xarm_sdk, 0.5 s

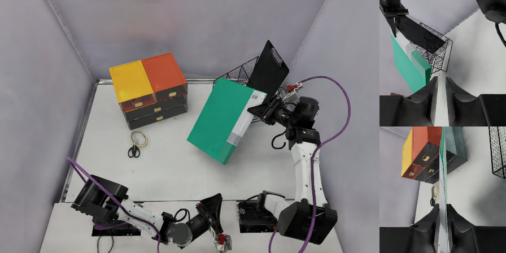R 319 -245 312, 79 55 -28, 13 -60 -79, 10. L 10 -101 208, 53 -85 2, -44 -29 -85, 10. Camera -162 9 970, 53 -1 -85, -2 -100 0
right.set_servo_cartesian([319.0, -244.9, 311.5, -109.8, -33.1, -44.1])
right.set_gripper_position(95)
left.set_servo_cartesian([10.1, -101.3, 208.1, -88.5, -31.8, -149.1])
left.set_gripper_position(94)

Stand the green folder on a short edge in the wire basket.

right.set_servo_cartesian([384.7, -273.3, 390.8, -105.9, -54.4, -57.5])
right.set_gripper_position(0)
left.set_servo_cartesian([10.0, -101.4, 208.4, -88.5, -31.8, -149.1])
left.set_gripper_position(97)
